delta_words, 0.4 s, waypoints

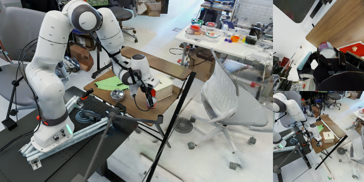R 90 885 958, 23 97 2, -15 2 99, 65. Camera 975, 0 64 77, 100 0 0

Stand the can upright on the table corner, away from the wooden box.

R right 10 down 52 near 18 tipaway 1 cw 3 close 40
